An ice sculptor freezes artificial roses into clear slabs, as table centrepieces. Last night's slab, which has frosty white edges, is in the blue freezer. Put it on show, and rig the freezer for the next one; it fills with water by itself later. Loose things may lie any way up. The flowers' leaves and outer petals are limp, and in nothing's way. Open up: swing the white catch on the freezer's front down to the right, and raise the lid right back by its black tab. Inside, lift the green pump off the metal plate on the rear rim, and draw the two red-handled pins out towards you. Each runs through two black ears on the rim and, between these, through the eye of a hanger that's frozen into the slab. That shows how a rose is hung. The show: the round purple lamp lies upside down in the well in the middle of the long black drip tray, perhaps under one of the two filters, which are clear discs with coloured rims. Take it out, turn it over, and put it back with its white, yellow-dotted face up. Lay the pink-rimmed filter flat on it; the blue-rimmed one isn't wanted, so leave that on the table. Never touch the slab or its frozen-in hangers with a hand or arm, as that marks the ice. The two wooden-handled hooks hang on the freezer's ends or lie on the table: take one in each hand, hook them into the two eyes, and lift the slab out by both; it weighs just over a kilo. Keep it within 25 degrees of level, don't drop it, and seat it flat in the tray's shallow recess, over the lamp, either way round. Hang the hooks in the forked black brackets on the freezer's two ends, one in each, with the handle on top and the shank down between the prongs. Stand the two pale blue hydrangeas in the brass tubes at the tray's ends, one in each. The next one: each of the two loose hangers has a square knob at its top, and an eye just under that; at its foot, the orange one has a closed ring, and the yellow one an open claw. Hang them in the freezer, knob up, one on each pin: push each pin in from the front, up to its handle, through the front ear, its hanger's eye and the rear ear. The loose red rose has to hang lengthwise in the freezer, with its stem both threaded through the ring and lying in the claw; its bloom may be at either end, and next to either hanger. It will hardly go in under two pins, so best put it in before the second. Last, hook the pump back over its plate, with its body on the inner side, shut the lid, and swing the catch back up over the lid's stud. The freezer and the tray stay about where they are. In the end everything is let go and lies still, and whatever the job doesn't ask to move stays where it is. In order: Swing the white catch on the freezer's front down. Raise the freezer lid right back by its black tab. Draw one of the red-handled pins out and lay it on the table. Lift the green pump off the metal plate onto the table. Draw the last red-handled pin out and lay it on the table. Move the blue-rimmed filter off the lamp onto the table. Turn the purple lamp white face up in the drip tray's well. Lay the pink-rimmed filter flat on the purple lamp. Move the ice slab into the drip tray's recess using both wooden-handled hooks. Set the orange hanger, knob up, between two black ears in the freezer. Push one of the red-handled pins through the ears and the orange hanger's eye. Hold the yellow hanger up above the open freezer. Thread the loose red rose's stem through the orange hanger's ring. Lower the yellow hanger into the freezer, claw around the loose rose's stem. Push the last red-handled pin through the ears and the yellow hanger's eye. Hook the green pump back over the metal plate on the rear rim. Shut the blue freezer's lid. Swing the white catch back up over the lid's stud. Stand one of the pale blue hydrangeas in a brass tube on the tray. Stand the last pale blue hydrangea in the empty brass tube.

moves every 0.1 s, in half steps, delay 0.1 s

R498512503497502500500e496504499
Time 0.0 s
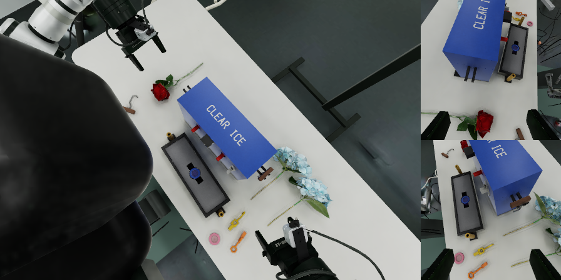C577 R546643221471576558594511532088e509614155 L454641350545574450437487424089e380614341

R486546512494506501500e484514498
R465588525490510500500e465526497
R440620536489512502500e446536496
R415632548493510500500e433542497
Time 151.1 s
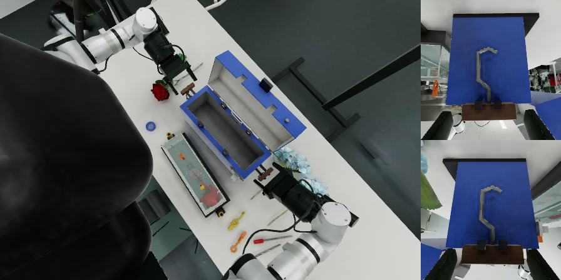C577 R550675260448561560425500434081e529618194 L477675345555554436576501566082e401626339

R509492491 L490490510
R509490494 L490492510
R509490494 L494490508
R508490496 L494490508
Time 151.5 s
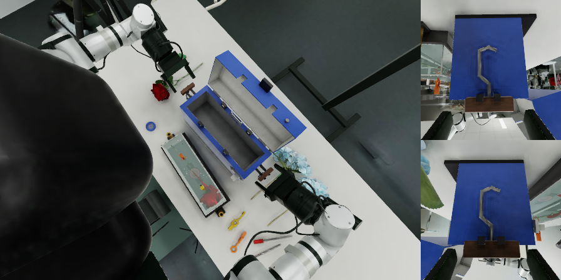C577 R551674259448561560425500434081e529618194 L476673347555554436575501566082e400625340

R506492495 L495490507
R506492495 L495492507
R506494495 L497492505
R505494496 L495492504
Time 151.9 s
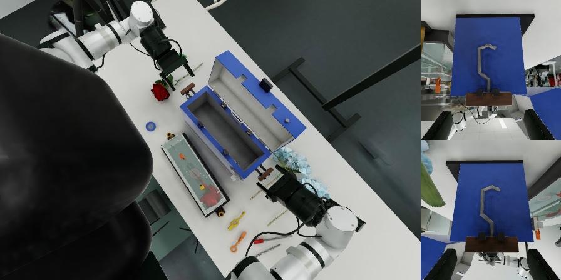C577 R552673258448561560425500434081e530617194 L475672348555554436575501566082e400624341

R505494496 L496494502
R506494499 L498494503
R506494499 L498494503e493490507
R504494498e506488495 L498492503e491490509
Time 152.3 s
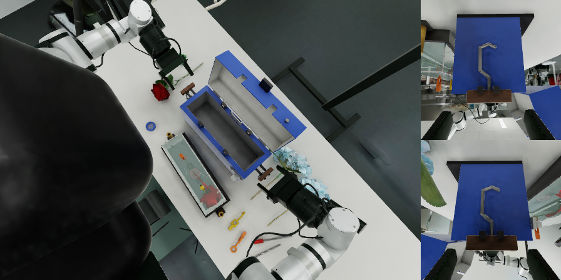C577 R552673258448561560425500434081e530616193 L475671348555553436575501566082e399623341

R505494496e507488493 L496496502
R505496493 L497496500
R505496496 L499494502
R504496498 L499494502
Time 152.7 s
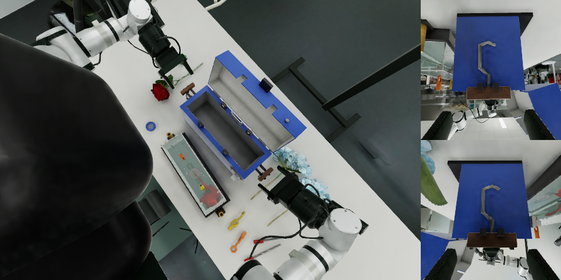C577 R553672257448561560425500434081e531615193 L474670348555554436575501566082e398622342

R505496496 L499494502
R505494496 L499492502
R505494496 L496492502
R504494498 L498494503
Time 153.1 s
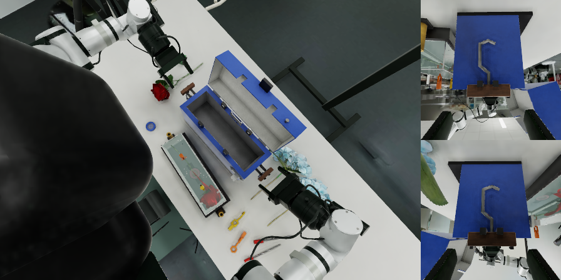C577 R553672257448561560425500434081e531615192 L474669349555554436575501566082e398622342

R504496498 L498496503
R503496500 L499496502
R503496500
R503496500
R503496500
R503496500
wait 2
